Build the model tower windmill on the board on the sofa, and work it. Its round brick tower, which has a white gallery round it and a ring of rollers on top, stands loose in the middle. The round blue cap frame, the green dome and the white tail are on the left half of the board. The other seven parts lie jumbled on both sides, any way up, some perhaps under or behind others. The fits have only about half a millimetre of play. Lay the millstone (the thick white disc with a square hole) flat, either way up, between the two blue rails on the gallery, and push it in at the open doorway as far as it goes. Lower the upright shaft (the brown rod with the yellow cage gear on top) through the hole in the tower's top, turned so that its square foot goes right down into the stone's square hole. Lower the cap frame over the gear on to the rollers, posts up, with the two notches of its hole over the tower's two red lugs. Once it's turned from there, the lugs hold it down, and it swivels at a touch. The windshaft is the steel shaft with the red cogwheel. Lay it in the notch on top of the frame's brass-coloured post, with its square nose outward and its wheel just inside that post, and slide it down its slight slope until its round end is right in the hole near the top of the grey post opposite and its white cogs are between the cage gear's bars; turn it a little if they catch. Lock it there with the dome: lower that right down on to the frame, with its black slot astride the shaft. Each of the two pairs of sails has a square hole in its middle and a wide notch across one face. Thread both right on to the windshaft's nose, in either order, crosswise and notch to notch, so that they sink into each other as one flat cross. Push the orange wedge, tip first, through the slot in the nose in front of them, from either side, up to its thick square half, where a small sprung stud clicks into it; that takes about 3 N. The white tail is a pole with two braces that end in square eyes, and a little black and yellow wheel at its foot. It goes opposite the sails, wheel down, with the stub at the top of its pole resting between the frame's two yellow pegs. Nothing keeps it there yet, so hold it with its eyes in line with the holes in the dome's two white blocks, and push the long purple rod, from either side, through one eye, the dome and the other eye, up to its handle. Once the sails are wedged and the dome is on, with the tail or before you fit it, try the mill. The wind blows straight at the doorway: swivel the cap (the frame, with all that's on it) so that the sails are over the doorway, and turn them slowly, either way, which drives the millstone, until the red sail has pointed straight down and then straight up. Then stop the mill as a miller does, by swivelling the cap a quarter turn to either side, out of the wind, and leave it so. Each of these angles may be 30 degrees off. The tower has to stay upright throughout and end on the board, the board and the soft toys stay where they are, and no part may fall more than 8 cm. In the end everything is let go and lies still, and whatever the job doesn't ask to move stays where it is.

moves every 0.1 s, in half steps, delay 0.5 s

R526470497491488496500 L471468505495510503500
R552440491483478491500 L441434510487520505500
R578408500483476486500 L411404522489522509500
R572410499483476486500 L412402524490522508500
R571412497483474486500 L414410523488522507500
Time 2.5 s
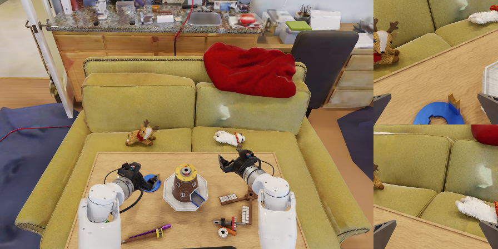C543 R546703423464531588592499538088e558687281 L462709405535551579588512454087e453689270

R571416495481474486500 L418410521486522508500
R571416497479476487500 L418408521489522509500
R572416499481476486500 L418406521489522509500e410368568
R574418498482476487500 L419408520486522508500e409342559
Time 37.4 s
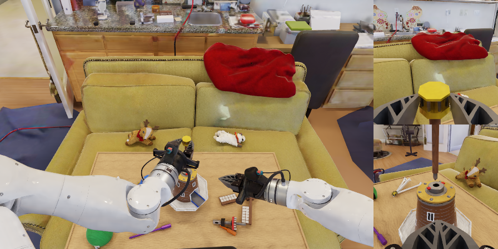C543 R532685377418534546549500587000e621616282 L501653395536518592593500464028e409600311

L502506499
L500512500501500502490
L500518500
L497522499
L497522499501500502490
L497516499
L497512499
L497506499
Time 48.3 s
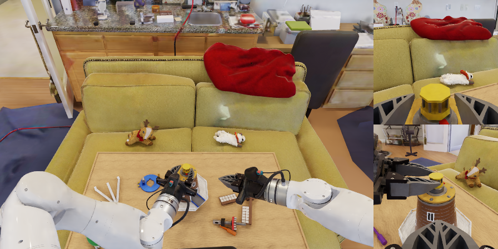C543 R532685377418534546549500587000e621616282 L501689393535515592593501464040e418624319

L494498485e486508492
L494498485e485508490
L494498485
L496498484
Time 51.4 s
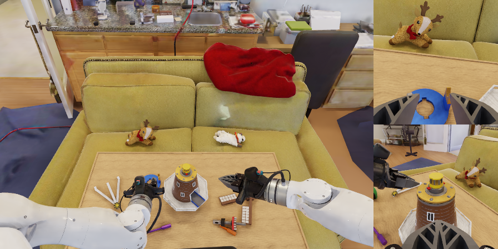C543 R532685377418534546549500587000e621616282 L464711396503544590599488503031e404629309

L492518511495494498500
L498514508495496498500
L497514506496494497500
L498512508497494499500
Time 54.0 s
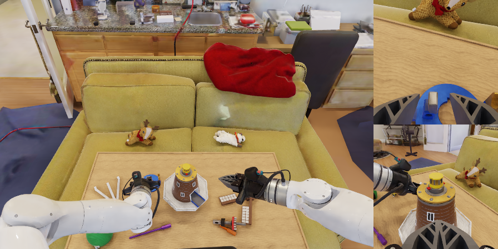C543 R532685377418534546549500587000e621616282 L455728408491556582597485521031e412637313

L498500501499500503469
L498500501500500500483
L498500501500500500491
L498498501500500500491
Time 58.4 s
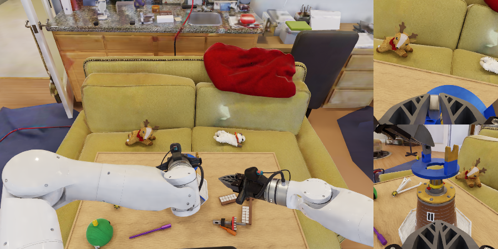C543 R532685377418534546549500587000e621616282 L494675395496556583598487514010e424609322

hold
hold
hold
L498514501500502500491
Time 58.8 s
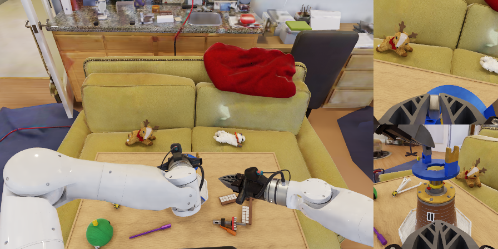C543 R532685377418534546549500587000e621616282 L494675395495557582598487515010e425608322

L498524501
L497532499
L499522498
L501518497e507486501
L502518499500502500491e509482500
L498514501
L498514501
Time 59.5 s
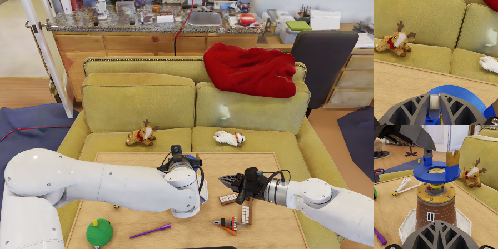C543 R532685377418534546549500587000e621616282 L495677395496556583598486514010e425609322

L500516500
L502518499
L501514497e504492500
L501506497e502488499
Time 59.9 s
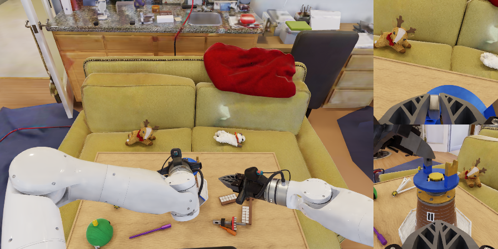C543 R532685377418534546549500587000e621616282 L495681395497556583598486513010e426608323

hold
hold
hold
hold
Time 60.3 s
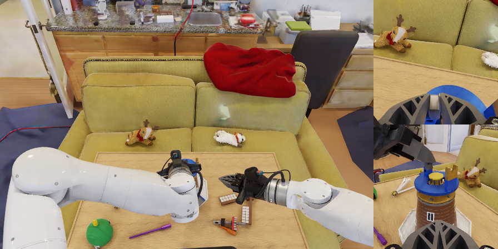C543 R532685377418534546549500587000e621616282 L495683395497556583598486513010e427608323

L500504500
L500508500
L500510500499502498491
L500510500
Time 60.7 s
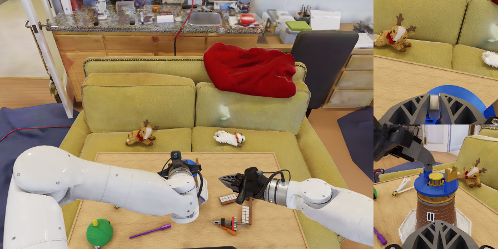C543 R532685377418534546549500587000e621616282 L494684395496556583598486513010e428607323

L499512498e505494502
L500500500
L500500500500500500491
hold
hold
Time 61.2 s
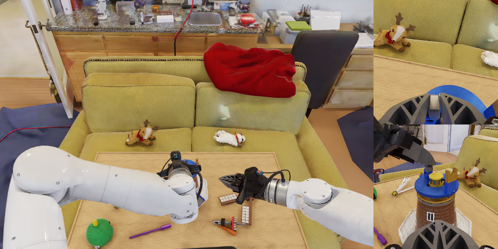C543 R532685377418534546549500587000e621616282 L495684395497556583598486513010e428607323

hold
hold
L501500497
L501498493500500504491
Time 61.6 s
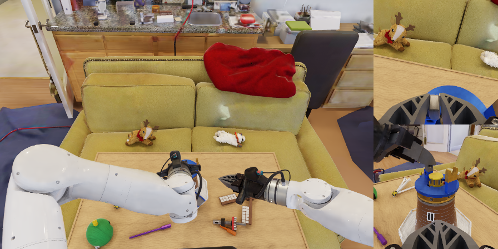C543 R532685377418534546549500587000e621616282 L494684395498556583598485513010e428606323

L499498494
L501496497
hold
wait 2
L498496501
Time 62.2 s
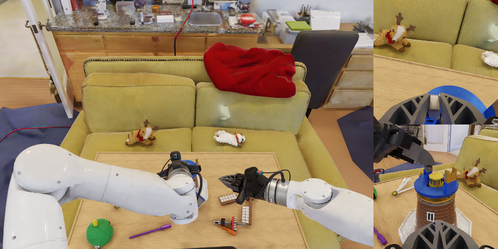C543 R532685377418534546549500587000e621616282 L495684395497556583598486513010e428606323

hold
hold
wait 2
L498502501499498498491
L498504501
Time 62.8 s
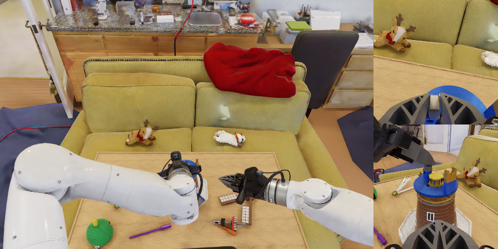C543 R532685377418534546549500587000e621616282 L495684395497556583598487513010e429606323

L501506502
L499510503
L500512500
L500512500e511492503
L499516498e513490502
L500500500500500500491
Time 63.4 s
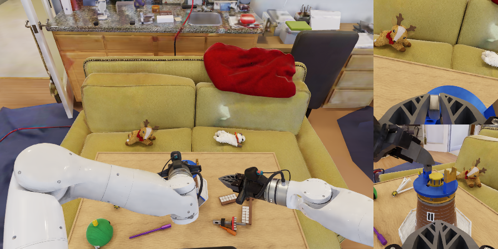C543 R532685377418534546549500587000e621616282 L495684395497556583598487513010e429606323

L500500500
hold
hold
hold
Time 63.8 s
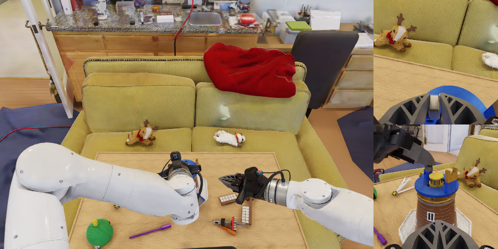C543 R532685377418534546549500587000e621616282 L494684395496555583598485514010e429605323

hold
L500502500
L499502498501500502491
hold
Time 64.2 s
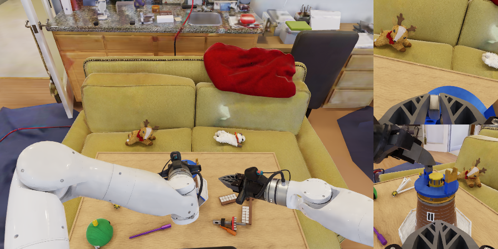C543 R532685377418534546549500587000e621616282 L494684395496555583598486514010e430604323

L499504498503502501491
L498504497
L500500500
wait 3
L499498498
L497494495
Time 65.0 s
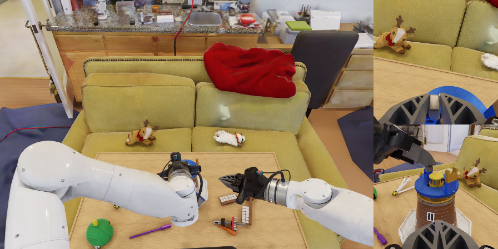C543 R532685377418534546549500587000e621616282 L494684395497554584598486513010e430604323

L498496497
L499498498
L499500498e510488501
L499502498e512488500
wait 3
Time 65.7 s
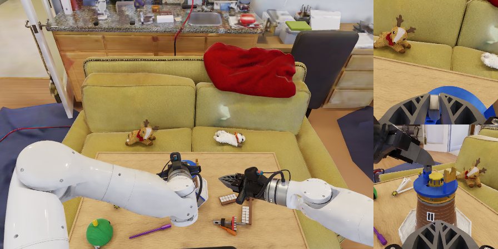C543 R532685377418534546549500587000e621616282 L494684395497554584598486513010e430603323

hold
L500502500
L500504500
L500506500
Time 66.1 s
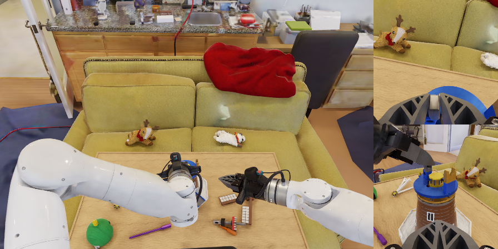C543 R532685377418534546549500587000e621616282 L494684395497554584598486513010e431602323

L498506501
L498510501
L500512500e513498502
L499516498e514498504
L500500500500500500491
L500500500
hold
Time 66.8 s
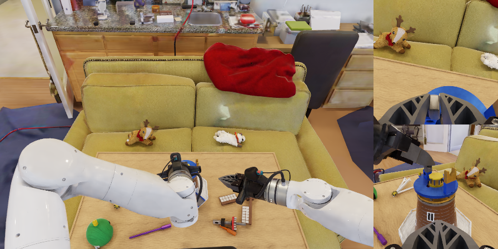C543 R532685377418534546549500587000e621616282 L494684395497554584598486513010e431602323

hold
hold
L501502497501498502491
L500502496502498503491
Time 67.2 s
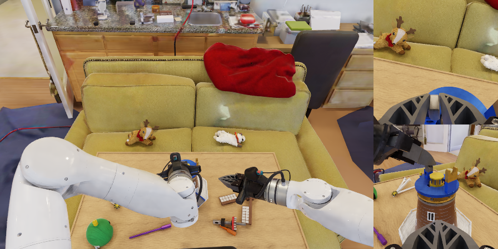C543 R532685377418534546549500587000e621616282 L494684395497553585598485513010e432601323

L500504496
L501504497499498503491
L501504497498496501491
L501506497
L500506496500496500491
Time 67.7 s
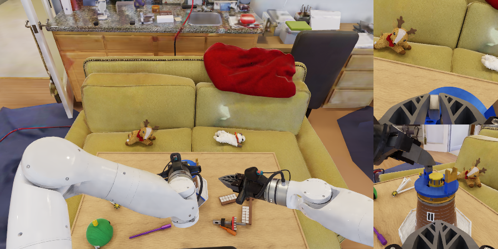C543 R532685377418534546549500587000e621616282 L494684395496553585598485514010e433601324

L500506496e514494501
L501508497
L501506497
L501506497
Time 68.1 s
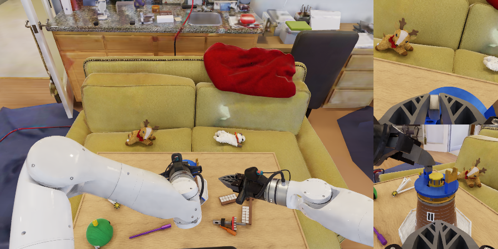C543 R532685377418534546549500587000e621616282 L494684395494552585598487515010e435600324

L501506497
L501506497
L501506497
L501506497
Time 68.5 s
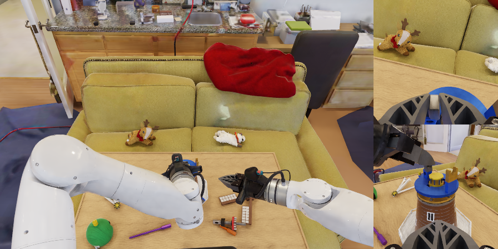C543 R532685377418534546549500587000e621616282 L494684395492552585598486517010e437600324

L501506497
L501504497498504501491
L500500500498508501491
L500498500500510500491
L500494500500510500491
L500496500
hold
L500500500
L500502500
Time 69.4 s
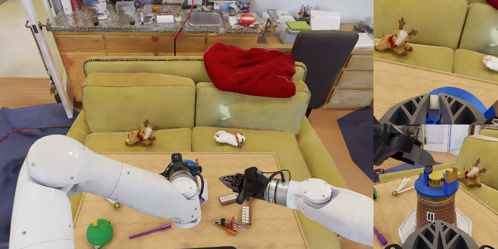C543 R532685377418534546549500587000e621616282 L494684395495552585598487514010e435599324

hold
hold
hold
hold
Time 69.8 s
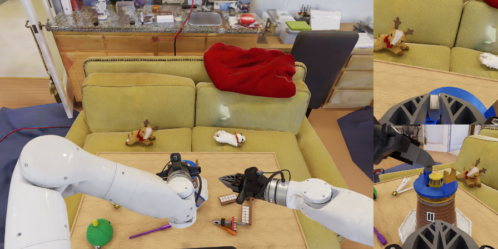C543 R532685377418534546549500587000e621616282 L494684395498553585599487510010e433599323

hold
hold
hold
L500502500
hold
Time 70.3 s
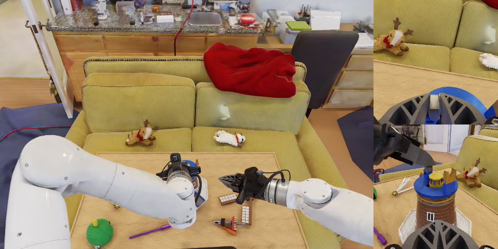C543 R532685377418534546549500587000e621616282 L494684395498553585599487510010e433599323

L500504500
L500504500
L500506500
L500508500
L500508500
L500510500
L500510500
L500506500
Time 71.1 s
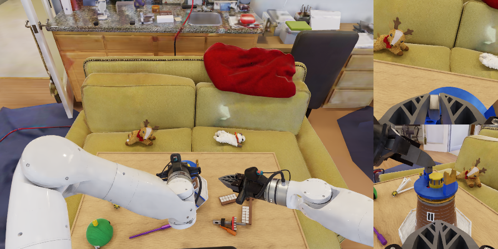C543 R532685377418534546549500587000e621616282 L495685395498552585599487510010e433599323

hold
hold
hold
hold
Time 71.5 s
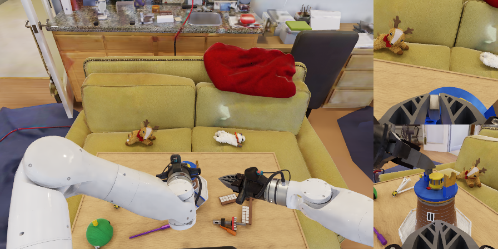C543 R532685377418534546549500587000e621616282 L495686395498552585599487510010e433600324

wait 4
L500500500
L501496502
L501496502500498500514
L501498502500498500508
L501496502502500499505
L501494502
L501494502
L503496501
L504478486
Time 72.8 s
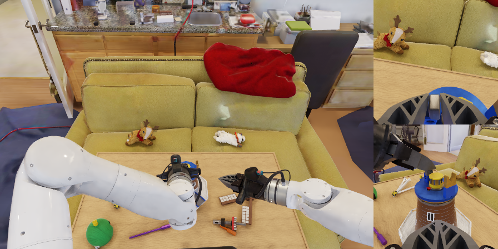C543 R532685377418534546549500587000e621616282 L494687395498553585599487511015e434600324

L504460470
L503448464
L501446465
L501466481
L502484495
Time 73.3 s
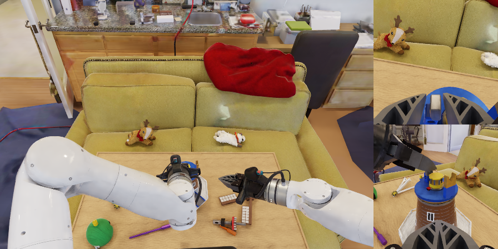C543 R532685377418534546549500587000e621616282 L494686395498552585599487511017e434600323

L500496500
hold
hold
L498496501
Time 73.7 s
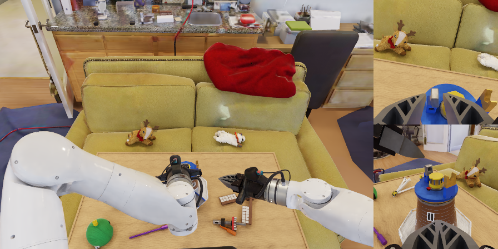C543 R532685377418534546549500587000e621616282 L495678388498552585599487510017e432595321

hold
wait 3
R503518496489494488514 L491498496503516501500
R507538492478488478507 L483494491507532501500
R507536496477486476507 L470498487508536502500
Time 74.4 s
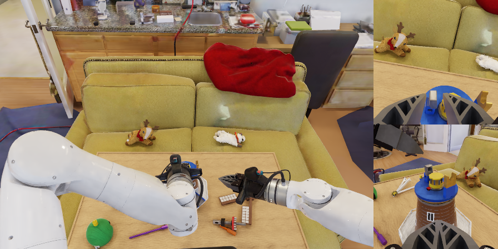C543 R532685377418534546549500587000e621615283 L495677388498552585599487510017e431594320

R507536496477486476500 L470498487508538502500
R509536495476486474507 L468500488508538502500
R509538495476486474505 L466502489508536502500
R507538496476486474508 L466506489506534503500e418516431
R508542493475486475506 L466504489508534502500e423522428
R510544492475486475508e454492562 L463508491507534501500
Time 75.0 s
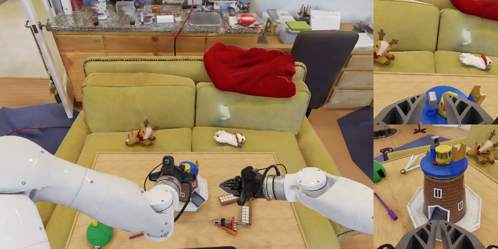C543 R533693375421552533543507590008e619612288 L493675386518547586598487487017e418592314

R511546491474486473506e450498562 L457514492508534502500
R508542493476486472508 L452516492508534502500
R506542494476486474506 L454518491508536502500
R508544493475486475508 L449520491509534504500
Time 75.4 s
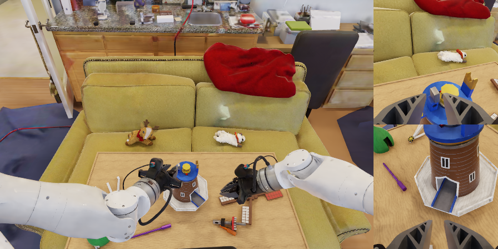C543 R535701373430570515535516592017e612607300 L489675384541542581591490459017e402593301

R513548490474486473505 L448522492509534504500e479528475
R511544491477488476508 L453524490506530503500e486528487
R510538494482490480506 L458522494505524502500
R509530495486492483500 L468520492505520502500
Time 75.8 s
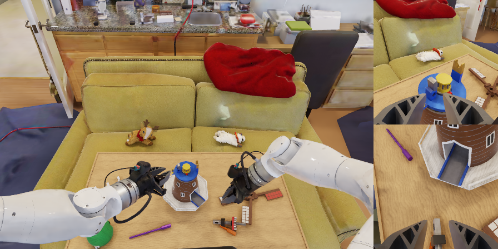C543 R537710371444583494530527591027e601606313 L484676380563537569576493435017e392597289

R507520496490496487500 L477518497503512501500
R505518497492496490505 L490514499
R507518496491496491505 L497508499
R504518495490494490500 L499504498
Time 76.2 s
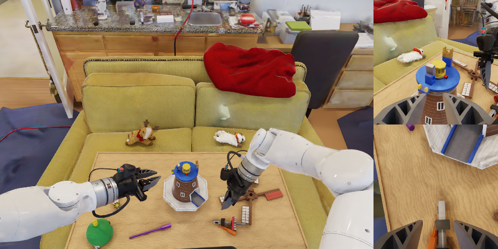C543 R538717369458588476527537589035e587609323 L477679378576535555559498420017e389601285

R505518497491494489500 L499504498
R505518497492496490500 L499504498
R505516497492496490500
R503510498495498496500
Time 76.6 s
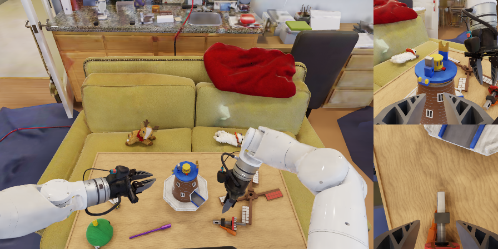C543 R539722368468589467527542586041e578613328 L473681377581533549551500414017e389603286

R500504500
hold
hold
hold
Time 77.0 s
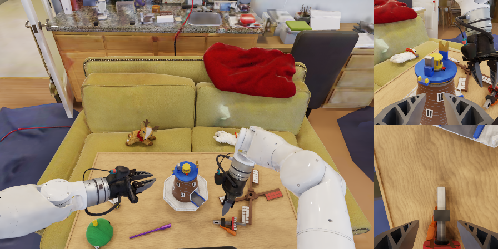C543 R540724367475588460527546585043e571618331 L473681377581533548551500414017e389603286

R499518494498492485500
R496532489495486475500
R488528486496486480500
R495524491499494489500
R502522495
R501522493500498496500
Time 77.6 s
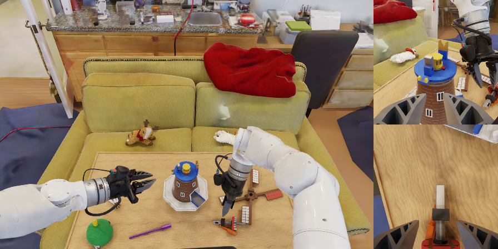C543 R541726367478589459527546584043e567620332 L473682377581533548551500414017e389603286

R499518494
R497514495
R501514497
R500516496498498497500
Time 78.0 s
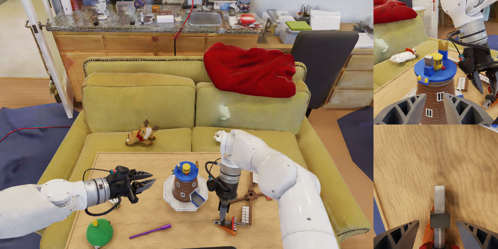C543 R539731365490589456527545585043e560624333 L473682377581533548551500414017e389603286

R499514494
R498508497501498497460e491498500
R500502500502500499460
R501500502500500500471
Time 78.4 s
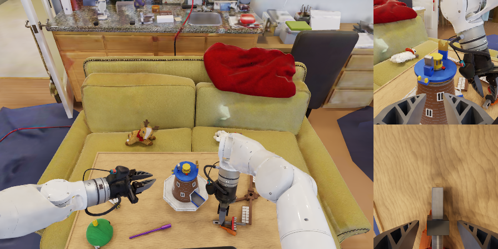C543 R539734364492589456527545585043e558626333 L473682377581533548551500414017e389603286

R500500500500500500479
R500500500500500500479
R499500498500500500479
hold
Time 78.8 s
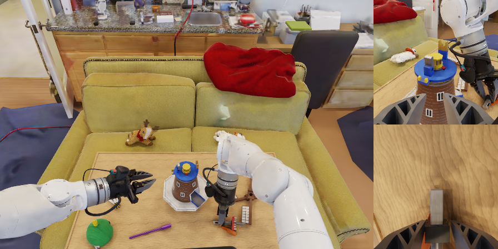C543 R539736363494589455527545585026e557627333 L473682377581533548551500414017e389603286

hold
hold
hold
R496452500501506502490
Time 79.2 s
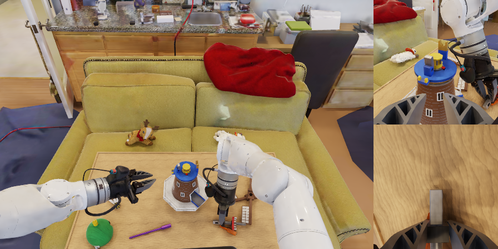C543 R539736363494589455527545585022e557626333 L473682377581533548551500414017e389603286

R490406499503510505490
R476408502507522512490
R464436497509530516490
R463452486507532517490
R461452487507534517490
R465452494508534518490
R467454498508532518490
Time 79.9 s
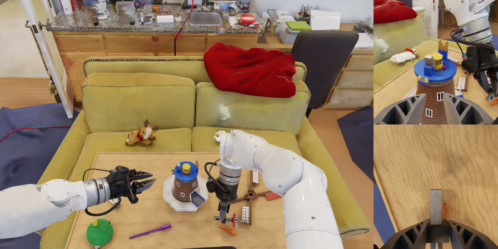C543 R539728362491589456530545584022e561618333 L473682377581534548551500414017e389603286

R470454503507534517490
R468454504507534517490
R471454505508534518490
R470452503508534518490
